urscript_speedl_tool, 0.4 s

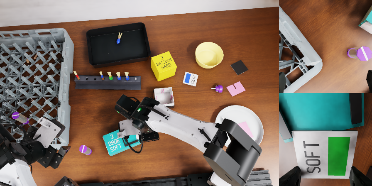R 19 852 184, 5 100 4, -17 -4 98, 55. L -283 761 126, 25 87 42, 84 2 -54, 92. Camera 915, -1 93 36, 100 1 0

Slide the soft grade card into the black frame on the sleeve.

speedl(in_tool([0.003, 0.002, 0.003, 0.12, 0.05, -0.08]), a=5) # right
rq_move(119) # right
speedl(in_tool([0.000, 0.000, 0.000, 0.00, 0.00, 0.00]), a=5) # left
rq_move(5) # left
